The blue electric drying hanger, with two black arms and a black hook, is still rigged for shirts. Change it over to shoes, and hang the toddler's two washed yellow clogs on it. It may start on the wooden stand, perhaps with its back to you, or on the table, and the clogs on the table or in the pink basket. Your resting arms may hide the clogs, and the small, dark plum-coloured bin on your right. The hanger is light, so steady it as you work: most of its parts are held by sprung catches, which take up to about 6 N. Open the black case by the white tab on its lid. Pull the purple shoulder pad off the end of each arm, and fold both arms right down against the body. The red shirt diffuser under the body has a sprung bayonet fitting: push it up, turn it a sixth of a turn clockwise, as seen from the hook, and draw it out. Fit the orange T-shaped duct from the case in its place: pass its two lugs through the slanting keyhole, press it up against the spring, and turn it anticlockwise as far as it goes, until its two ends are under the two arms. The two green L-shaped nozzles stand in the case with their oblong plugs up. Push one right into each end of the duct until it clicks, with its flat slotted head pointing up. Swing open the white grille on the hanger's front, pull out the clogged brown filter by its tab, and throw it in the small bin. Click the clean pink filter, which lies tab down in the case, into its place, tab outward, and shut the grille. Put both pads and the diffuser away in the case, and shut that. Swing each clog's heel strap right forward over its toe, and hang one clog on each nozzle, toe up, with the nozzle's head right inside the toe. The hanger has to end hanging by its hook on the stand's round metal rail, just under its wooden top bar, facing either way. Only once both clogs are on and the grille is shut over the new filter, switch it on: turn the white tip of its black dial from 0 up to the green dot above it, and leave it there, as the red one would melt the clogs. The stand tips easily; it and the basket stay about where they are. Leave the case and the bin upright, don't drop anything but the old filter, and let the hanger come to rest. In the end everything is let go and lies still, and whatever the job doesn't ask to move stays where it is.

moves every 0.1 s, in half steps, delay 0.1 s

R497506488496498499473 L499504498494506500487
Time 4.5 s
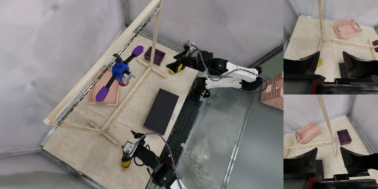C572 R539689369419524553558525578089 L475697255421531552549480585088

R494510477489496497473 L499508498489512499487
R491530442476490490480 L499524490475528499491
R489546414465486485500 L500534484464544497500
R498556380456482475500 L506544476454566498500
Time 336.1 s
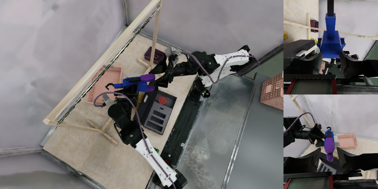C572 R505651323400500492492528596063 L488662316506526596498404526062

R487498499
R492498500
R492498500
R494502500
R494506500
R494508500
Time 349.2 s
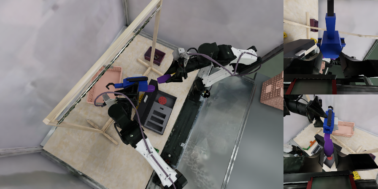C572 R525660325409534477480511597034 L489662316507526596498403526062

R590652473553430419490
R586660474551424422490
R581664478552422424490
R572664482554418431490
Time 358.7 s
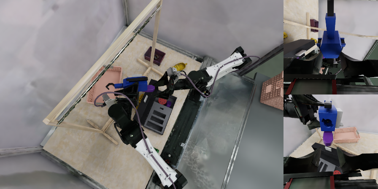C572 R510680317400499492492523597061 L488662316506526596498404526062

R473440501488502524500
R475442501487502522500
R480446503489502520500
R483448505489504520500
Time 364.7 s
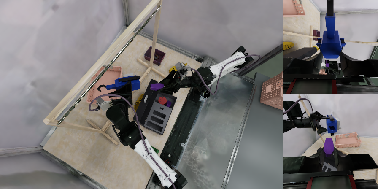C572 R516670318401485493489530595034 L480661316492525597503403525062

R498566494506504490490 L551508498496524485490
R490560492504504493490 L547508498496522485490
R471542493 L535504499497516488490
R459534493 L527504499497512490490
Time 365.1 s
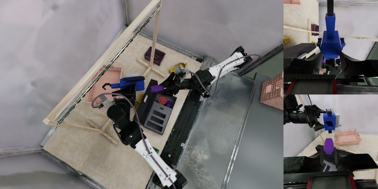C572 R516676317401488494490529595034 L485661316502525597501403525062

R452524492 L518506499496508493490
R453512494 L516506500496506493490
R465474501498500509490 L514516498492504492490
R478438504495498518490 L512522499490504492490
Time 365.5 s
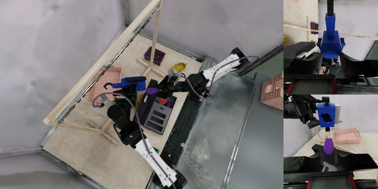C572 R510682316400493496494527596034 L486661316503525597501403525062

R492406508488500526490 L512538497485504490490
R501392510488500530490 L509550495480502489490
R504412507490500525490 L509548495481502491490
R508392512486502533490 L509562494476502490490
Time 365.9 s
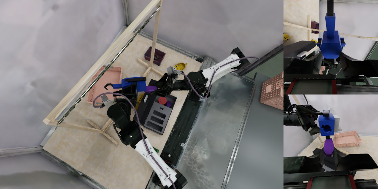C572 R508677317401488496493528596034 L486662315503526596499404526062

R511366518482504542490 L508578490470502488490
R513360519481504545490 L508580490470502488490
R515356519480504547490 L509584489468502488490
R515356519480504547490 L508582490468502488490
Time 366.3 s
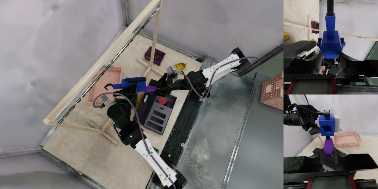C572 R508677317401489495492528596034 L487663315503527596498404527062

R515356519480504547490 L508582490470502488490
R515356519480504547490 L508580490470502489490
R515356519480504547490 L508580490470502489490
R515356519480504547490 L508580490470502489490
R515356519480504547490 L508580490470502489490
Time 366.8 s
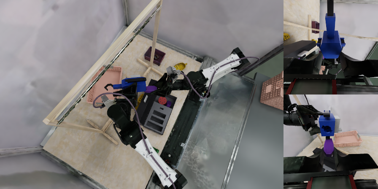C572 R508677317401489495492528596034 L487663315503527596498404527062

R515358519480504547490 L508580490470502489490
R517362516480504547490 L509582489470502488490
R518372512479502545490 L509580489470502488490
R514408505485500535490 L512560492476504488490
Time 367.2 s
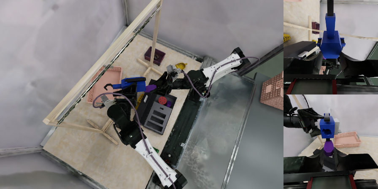C572 R507674318401488496493528596034 L486663315502527596499404527062

R510438499490500525490 L511544495483504490490
R507456496493498519490 L512532497487504491490
R508486490497496511490 L512518499492506492490
R511512487499496504490 L515504500498506492490
R512532482502494499490 L515494502501506496490
R512538482503494497490 L515492502503506495490
R525542487503496497490 L513494503501506496490
R536544486503496495490 L513496501500504494490
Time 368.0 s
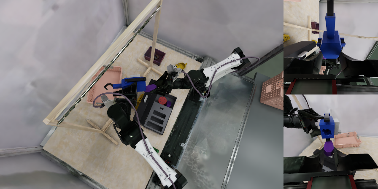C572 R508674318401488496493529596034 L486662316503526596500404526062

R542546488503496495490 L511498501498504494490
R538552494504498493490 L508498500498504494490
R526558497506500490490 L508500500
R517588493511500480490 L506494500
